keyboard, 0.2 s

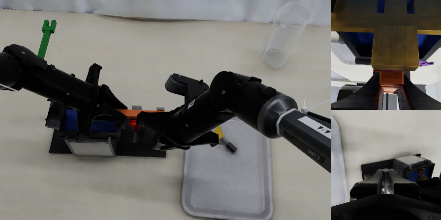R -10 609 280, -51 86 3, -86 -51 3, 11. L -97 617 352, 74 67 -3, 4 0 100, 16. Camera 743, 0 86 50, 100 0 0

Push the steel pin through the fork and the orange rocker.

R> x11 L> x16
